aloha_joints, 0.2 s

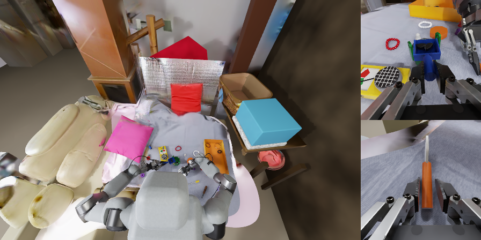R joints -20 62 -41 55 19 27 -75, 348 -10 13, -41 71 -57, 85 52 3, 26. L joints 54 -39 11 -92 -33 -2 30, 449 96 100, 44 -78 -45, -87 -49 -1, 15. Camera -60 -49 1330, 65 2 -76, 5 -100 2
[0.935, -0.682, 0.190, -1.599, -0.574, -0.038, 0.530, 0.15, -0.357, 1.080, -0.711, 0.955, 0.335, 0.472, -1.315, 0.26]

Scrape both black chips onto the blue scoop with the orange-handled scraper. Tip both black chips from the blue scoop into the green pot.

[0.935, -0.682, 0.190, -1.599, -0.574, -0.038, 0.530, 0.00, -0.356, 1.080, -0.711, 0.955, 0.335, 0.471, -1.316, 0.31]
